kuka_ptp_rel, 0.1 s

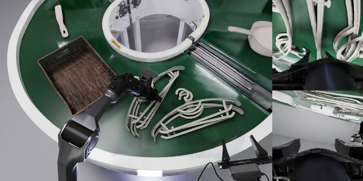R joints 7 0 3 -3 8 -10, 186 -288 164, 99 7 -8, -8 97 -24, 85. L joints -25 124 -99 -32 53 27, 412 -9 82, 24 -52 -82, 62 73 -28, 29. Camera 3 10 879, 48 7 -87, 1 -100 -7

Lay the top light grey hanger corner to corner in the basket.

L: PTP_REL {A1 -0.08, A2 0.19, A3 0.34, A4 -0.22, A5 -0.47, A6 0.30}
L: GRIP(28.3)
